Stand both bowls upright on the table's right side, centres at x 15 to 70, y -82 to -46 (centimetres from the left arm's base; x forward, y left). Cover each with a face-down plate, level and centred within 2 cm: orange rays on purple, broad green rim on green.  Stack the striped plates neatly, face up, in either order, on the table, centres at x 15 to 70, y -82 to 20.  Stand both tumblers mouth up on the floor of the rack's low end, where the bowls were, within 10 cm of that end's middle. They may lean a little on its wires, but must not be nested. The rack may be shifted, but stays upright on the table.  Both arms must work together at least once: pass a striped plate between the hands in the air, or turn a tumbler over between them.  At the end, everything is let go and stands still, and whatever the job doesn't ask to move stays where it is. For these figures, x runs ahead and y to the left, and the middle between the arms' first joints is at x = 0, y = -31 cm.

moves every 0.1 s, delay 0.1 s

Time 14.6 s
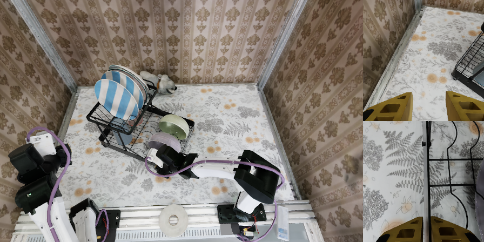C556 R477719334444576531540492591004 L393667330472555579594500534031

R501491511507502498498
R501491511507502498498
R501491511507502498498
R501491511507502498498
R501491511507503499497
R500491510506503500497
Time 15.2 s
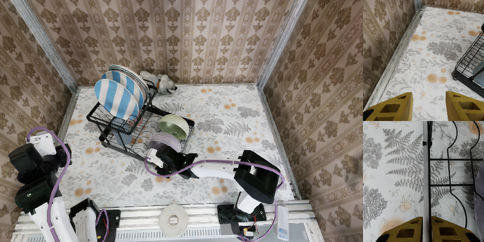C556 R477719334445577532539490592004 L393667330472555579594500534031

R500491510505503501497
R499491510504504502497
R499491510504504502497
R499491510504504502497
R499491510504504502497
R499491510504504502497
R499491510504504502497
R499491510504503502497
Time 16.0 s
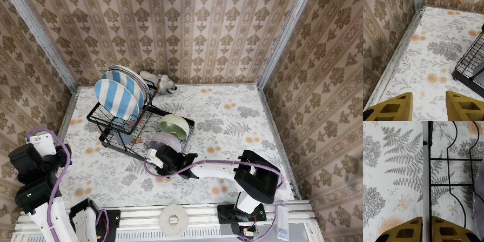C556 R477719334446577533538488592005 L393667330472555579594500534031

R499492509504503502497
R499492509504503502497
R507484499502502501537
R516477489500500499537
R519471483499499500523
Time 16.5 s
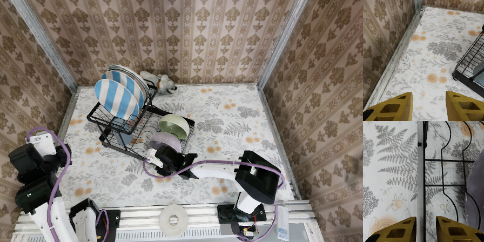C556 R479715337448576540539479590028 L393667330472555579594500534031

R519482469494494499500
R510500468496490498500
R502514471498488497500
R498521475501487495500
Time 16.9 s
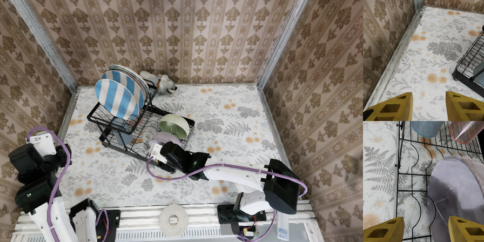C556 R483698339448566554539462584040 L393667330472555579594500534031

R495526474502485495500
R493526472503483495500
R492523473505483496500
R490519474506484496500
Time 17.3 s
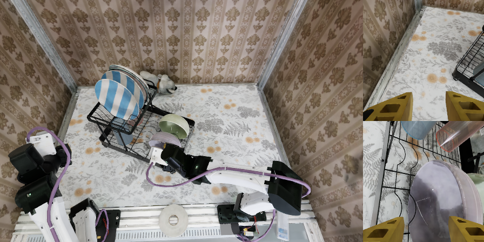C556 R485695340451559564529441576040 L393667330472555579594500534031

R489517474506484496500
R490517475506484496500
R492518476507485495500
R493518475507485494500
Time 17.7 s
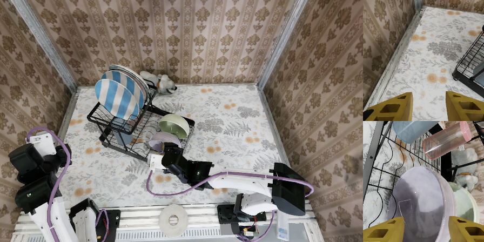C556 R485690340452547574518423561040 L393667330472555579594500534031

R492517475508485494500
R493517476508486493500
R493516477509486493500
R494516476509487492500
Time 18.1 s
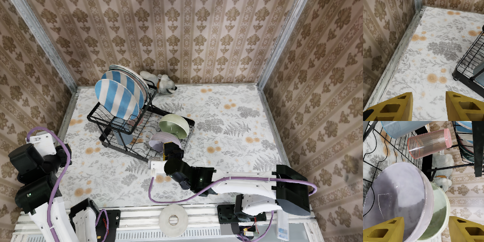C556 R487685339455535582507409542040 L393667330472555579594500534031

R495515476509487492500
R497514477510488491500
R498514478510489491500
R500515478510490490500
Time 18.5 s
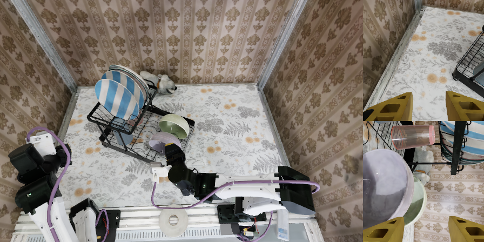C556 R491679337460521589495402521040 L393667330472555579594500534031

R500515478510491489500
R494524487507490488500
R488533497505489487500
R482537497500486491500
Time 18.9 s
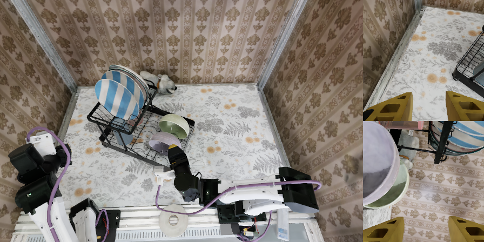C556 R496675335468510594482402504040 L393667330472555579594500534031

R475540500496484495500
R471538499494481499500
R469537500493480502500
R466537498492479503500
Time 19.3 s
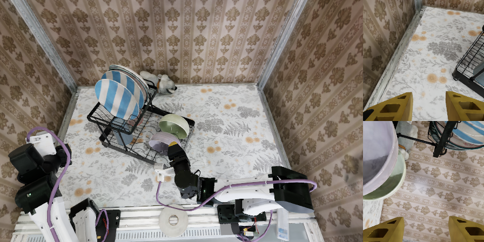C556 R498676339474507596474403500040 L393667330472555579594500534031

R464536495492477504500
R462535494491476504500
R463533494491476504500
R466531491491477505500
